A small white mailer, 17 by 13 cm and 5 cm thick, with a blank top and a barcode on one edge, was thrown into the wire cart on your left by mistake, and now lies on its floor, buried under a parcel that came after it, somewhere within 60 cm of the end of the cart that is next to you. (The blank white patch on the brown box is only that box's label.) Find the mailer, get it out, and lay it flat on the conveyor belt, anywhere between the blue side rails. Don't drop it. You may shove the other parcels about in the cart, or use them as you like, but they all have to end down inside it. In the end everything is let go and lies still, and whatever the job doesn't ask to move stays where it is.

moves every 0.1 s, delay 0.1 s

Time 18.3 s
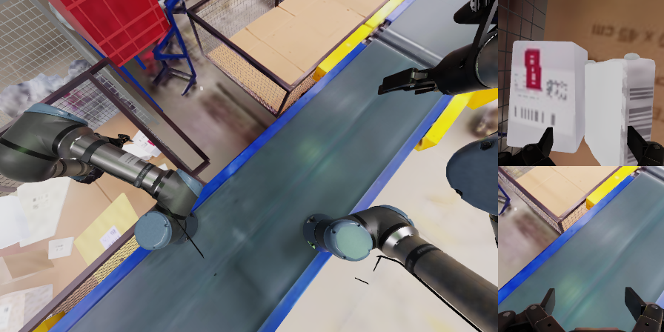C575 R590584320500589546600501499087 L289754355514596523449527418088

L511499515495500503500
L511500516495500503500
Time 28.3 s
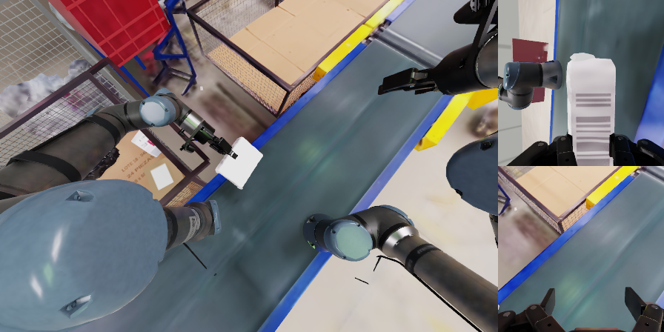C575 R590584320500589546600501499087 L489651296570551450457586528039

L606519451495518491490
L594523456495516493490
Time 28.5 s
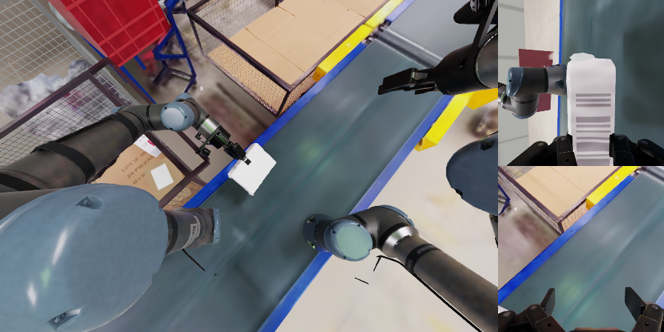C575 R590584320500589546600501499087 L502654290568547444463588529039

L583527461496513494490
L566534467497510495490
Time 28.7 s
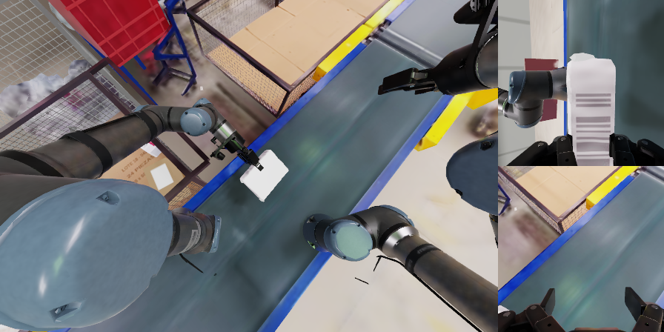C575 R590584320500589546600501499087 L513656285565544439467590530039

L552540473497507496490
L537538479498504497490
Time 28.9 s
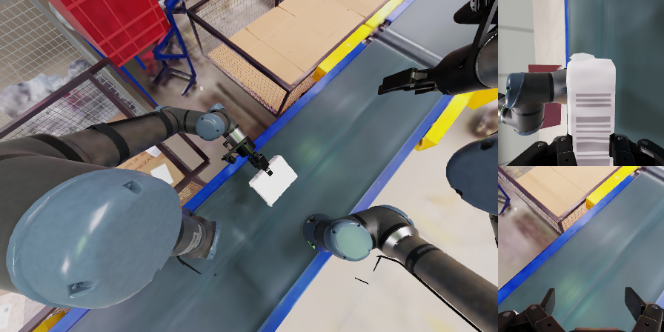C575 R590584320500589546600501499087 L521661281564542436470591530039

L525535484498502498490
L516528488
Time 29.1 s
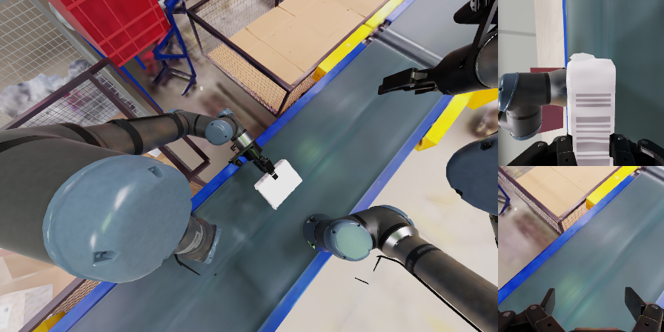C575 R590584320500589546600501499087 L525665279563541434472591530039

L509523492
L505515495
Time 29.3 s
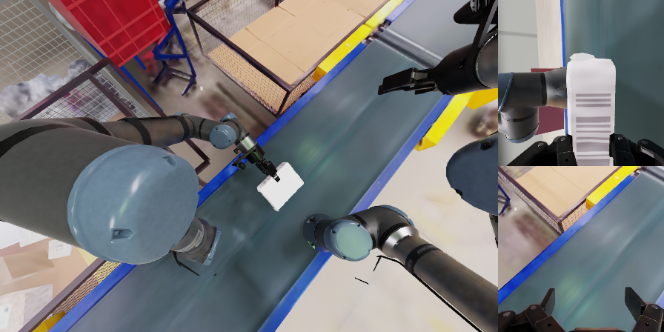C575 R590584320500589546600501499087 L527669278563541434472591529039

L503510497
L501505498
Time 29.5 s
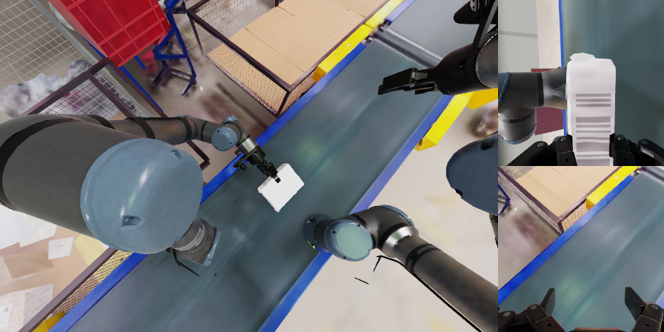C575 R590584320500589546600501499087 L527670278563540434472591529039

L501502498
hold
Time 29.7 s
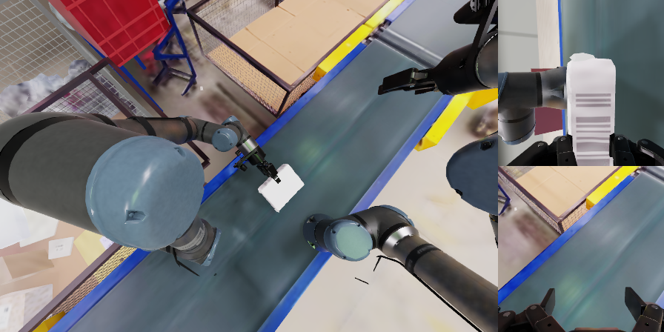C575 R590584320500589546600501499087 L528671278563540434472591529039

hold
hold
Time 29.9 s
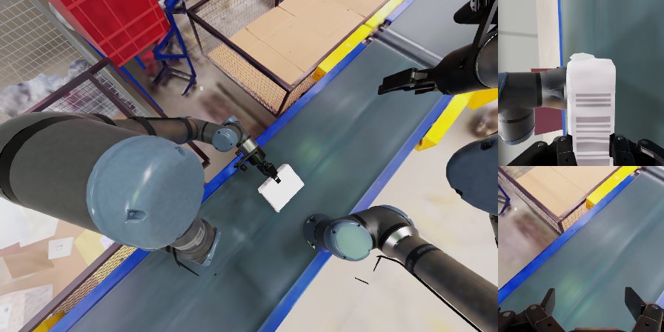C575 R590584320500589546600501499087 L528671277563540434472592529039

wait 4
L500500501501500500540
L499501501501500500540
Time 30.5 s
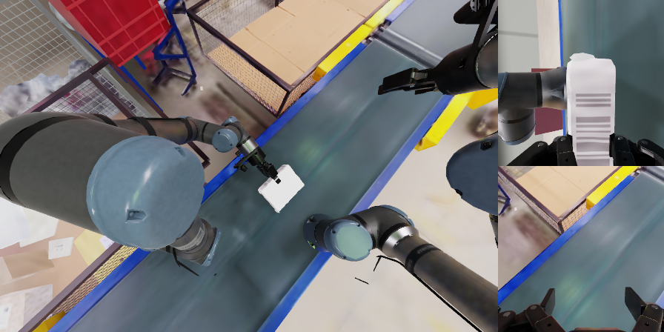C575 R590584320500589546600501499087 L528671277563540434472592529039

L499502502501500500540
L499503502500500500540
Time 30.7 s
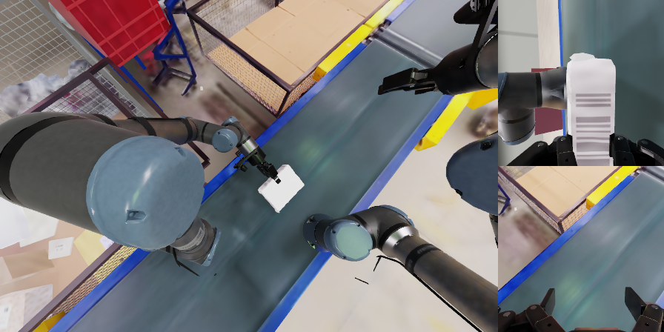C575 R590584320500589546600501499087 L528671277563540434472592529047

L497504503500500500540
L496504505500500500527
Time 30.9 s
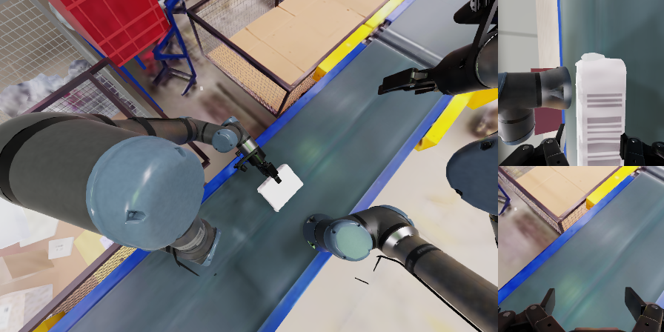C575 R590584320500589546600501499087 L528671277563540434472591529074

L490504511500500500514
L484503517500501500509
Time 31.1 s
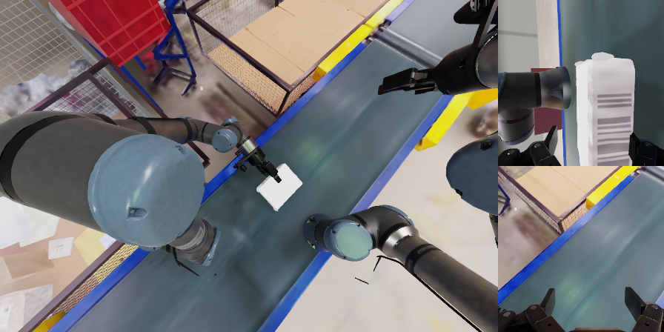C575 R590584320500589546600501499087 L527672278563540434472592529086

L478500524
L473498529
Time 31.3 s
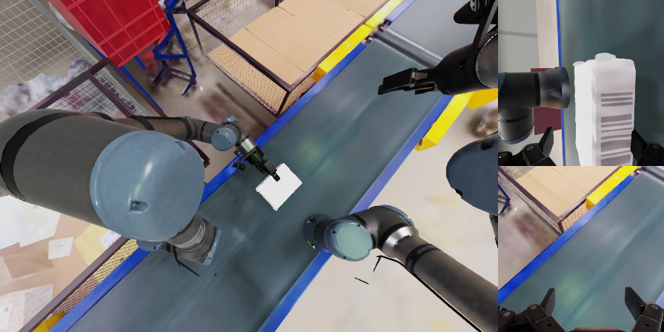C575 R590584320500589546600501499087 L525672280563540434472591529087

L473486529
L474474528
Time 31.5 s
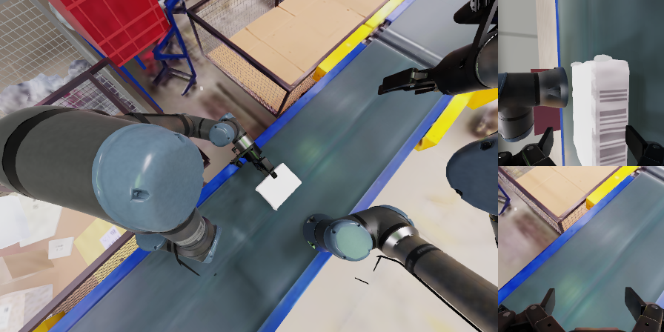C575 R590584320500589546600501499087 L522672283563540434472591530087

L479460523
L483448518
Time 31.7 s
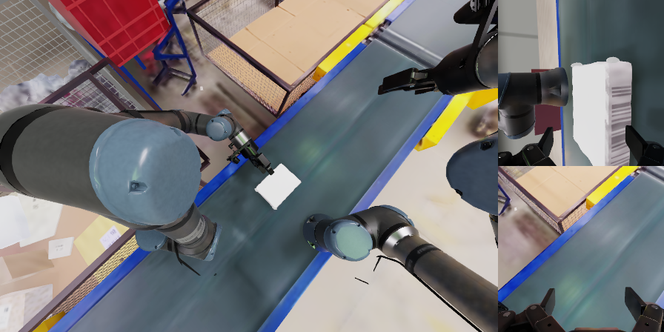C575 R590584320500589546600501499087 L519668286563540433472592529087

L489447512
L492449508
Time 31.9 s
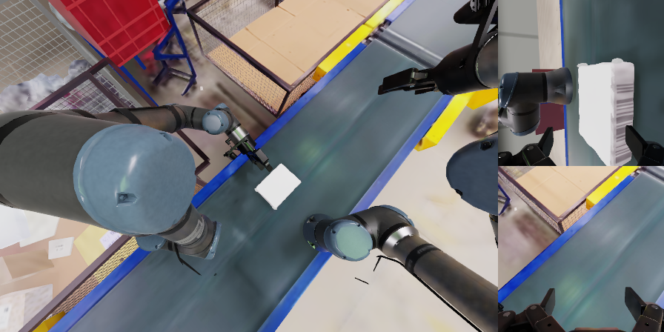C575 R590584320500589546600501499087 L517662288563540433472592529087

L496462505
L497475503
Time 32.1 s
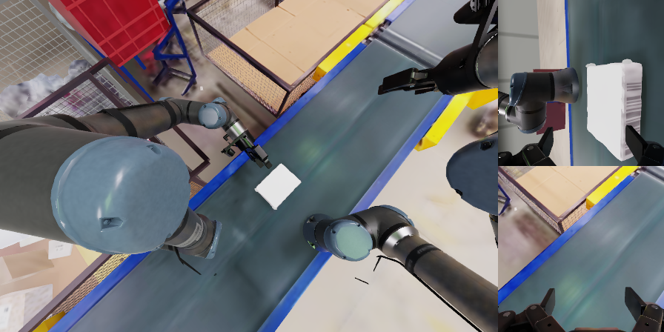C575 R590584320500589546600501499087 L516656289563540433472592529087

L498486502
L499493501
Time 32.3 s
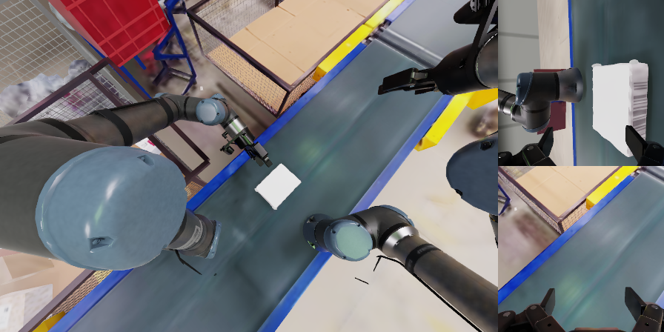C575 R590584320500589546600501499087 L516654289563540433472592529087

L499496501
L499498501
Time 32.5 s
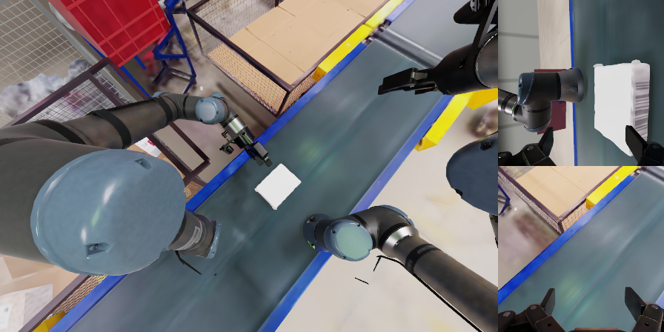C575 R590584320500589546600501499087 L516653289563540433472592529087

hold
hold
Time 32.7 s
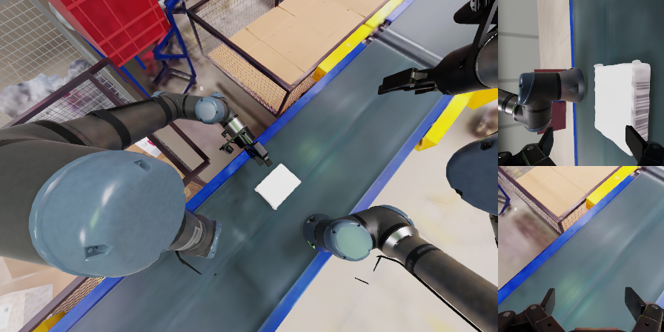C575 R590584320500589546600501499087 L516653289563540433473592529087

hold
hold
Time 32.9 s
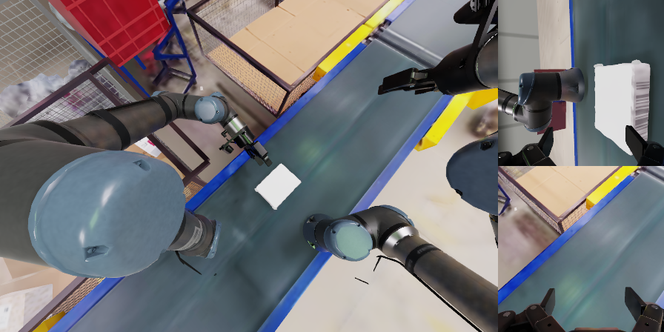C575 R590584320500589546600501499087 L516652290563540433473592530087

hold
hold
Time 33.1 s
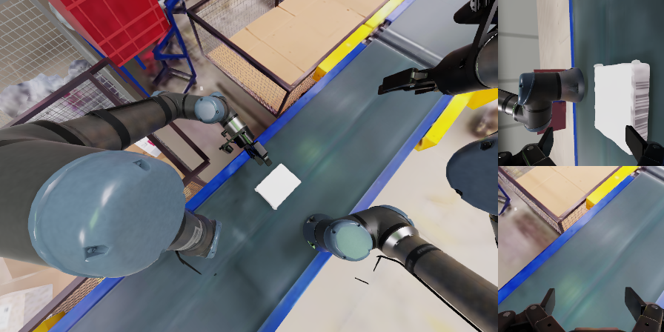C575 R590584320500589546600501499087 L516652290563540433473592530087

hold
hold
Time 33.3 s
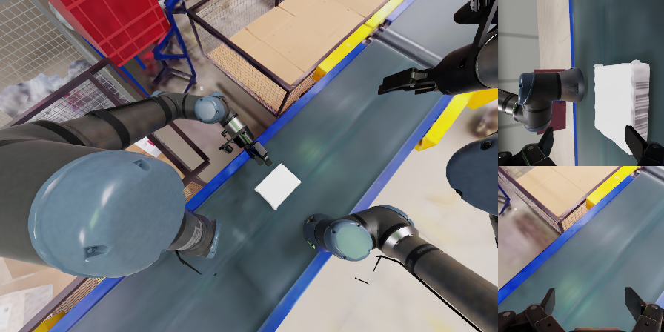C575 R590584320500589546600501499087 L516652290563540433473592530087

hold
hold
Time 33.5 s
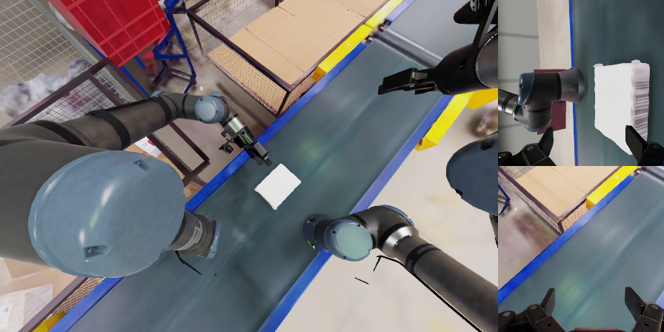C575 R590584320500589546600501499087 L516652290563540433473591530087

hold
hold
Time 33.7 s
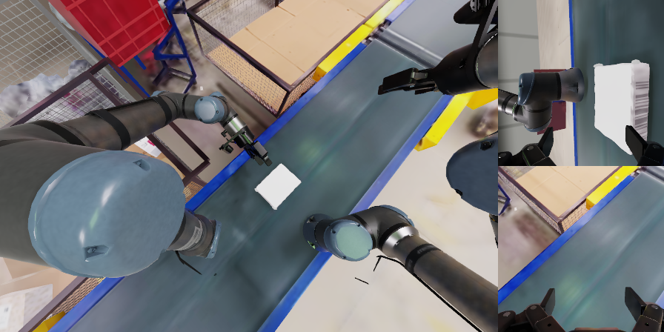C575 R590584320500589546600501499087 L516653290563540433473591530087

hold
hold
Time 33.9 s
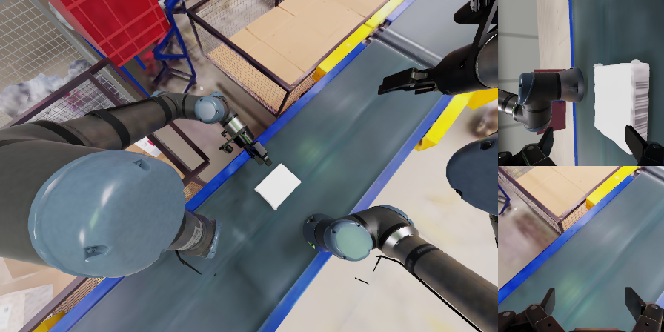C575 R590584320500589546600501499087 L516653290563540433473591530087

done
